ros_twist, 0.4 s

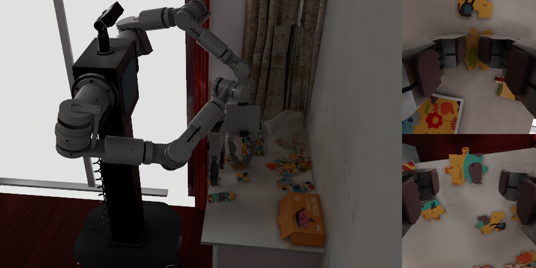R 455 -57 38, 1 1 -100, 17 99 2, 101. L 561 59 13, 6 -33 -94, -98 -17 0, 28. Camera 539 -1560 1284, -9 82 -56, 99 10 0

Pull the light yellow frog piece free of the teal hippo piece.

right_twist: {linear: {x: -0.015, y: 0.006, z: -0.019}, angular: {x: 0.00, y: 0.00, z: 0.02}}
right_gripper: {position: 0.101}
left_twist: {linear: {x: 0.000, y: 0.000, z: 0.000}, angular: {x: 0.00, y: 0.00, z: 0.00}}
left_gripper: {position: 0.028}
